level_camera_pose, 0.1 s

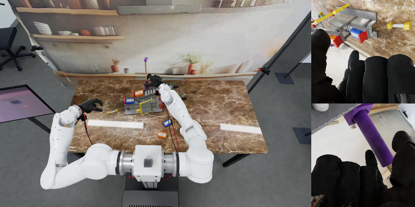R -62 1000 805, -95 28 13, -14 -2 -99, 40, tips 0 -115 211, 11 -170 196, -24 -127 100, -12 -128 91, 9 -120 81. L -372 995 573, 89 46 0, -21 41 89, 46, tips -35 115 205, -21 168 200, -28 125 101, -16 123 93, 2 118 87. Camera 1264, 0 85 53, 100 0 0
R485750451405528513486498401040t500500500i500500500m500500500r500500500l500500500 L407749393589546500479541589046t500500500i500500500m500500500r500500500l500500500

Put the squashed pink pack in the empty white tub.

R489749451405528513485498401043 L407749393589546500479541589049
